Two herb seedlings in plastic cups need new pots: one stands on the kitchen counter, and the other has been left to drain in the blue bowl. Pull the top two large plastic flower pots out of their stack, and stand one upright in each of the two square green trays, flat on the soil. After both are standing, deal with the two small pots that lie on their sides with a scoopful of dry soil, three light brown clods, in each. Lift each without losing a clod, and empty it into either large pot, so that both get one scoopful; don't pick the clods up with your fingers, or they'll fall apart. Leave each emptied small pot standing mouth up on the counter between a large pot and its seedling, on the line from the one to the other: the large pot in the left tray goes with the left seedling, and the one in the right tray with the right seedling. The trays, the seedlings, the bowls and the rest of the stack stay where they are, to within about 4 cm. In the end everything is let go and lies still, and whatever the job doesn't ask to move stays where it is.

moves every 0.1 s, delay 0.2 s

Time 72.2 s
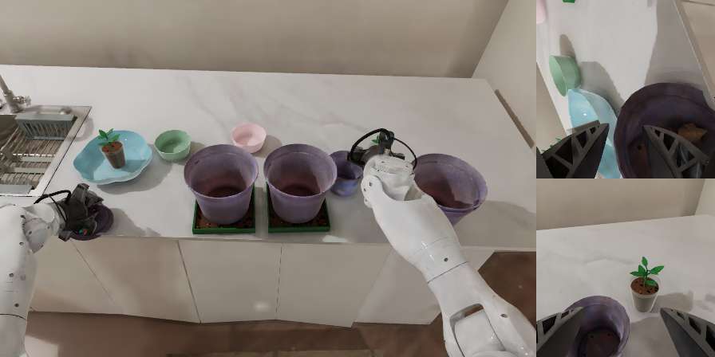C547 R574667431516546587598503480062e592648302 L393697408520565574460574446028e403654284

R501495496501498499508 L501499502
R500494496501498499508
R500493496501498499505
R500493496501498499500
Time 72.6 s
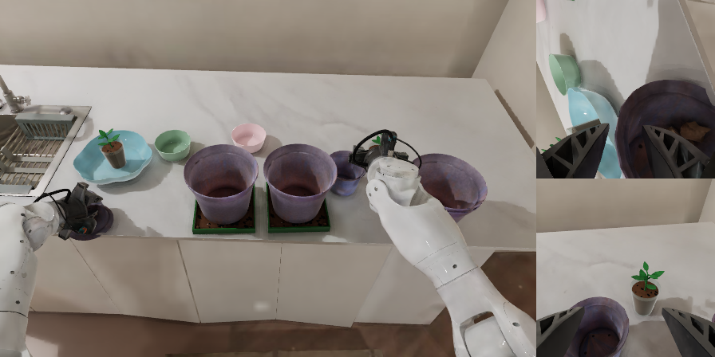C547 R573664429514544589599502484066e595648299 L392697409520565574460574446028e403653285

R499493496502498499500
R499494496502498499500
R500497497 L501500500500500500472
R501498499 L501500500500500500472
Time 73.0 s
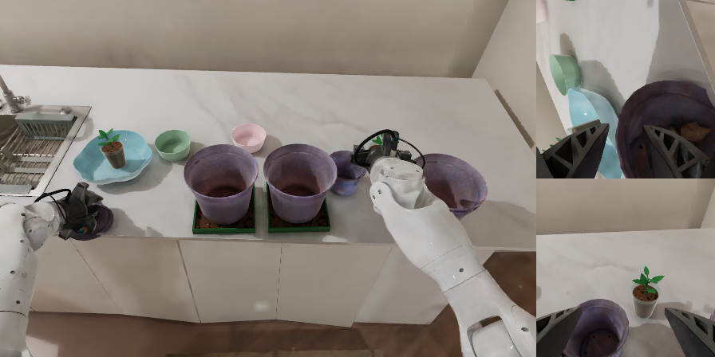C547 R573661427512542590599500487069e597647298 L393697409521565574460574446028e404654285

L500500500500500500485
L500500500500500500495
L500500500500500500495
L500500500500500500495
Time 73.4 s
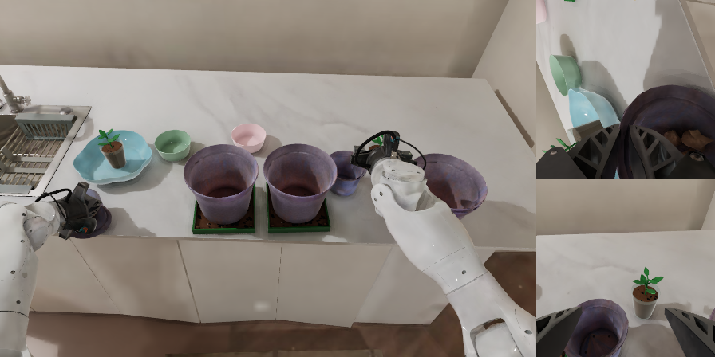C547 R573661426512542590599500487069e597647297 L393697409521565574460574446005e404654285

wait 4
L500494500500499499495
L500487500500498498495
L503470502499496497495
L505458504499494495495
L514444509500493494495
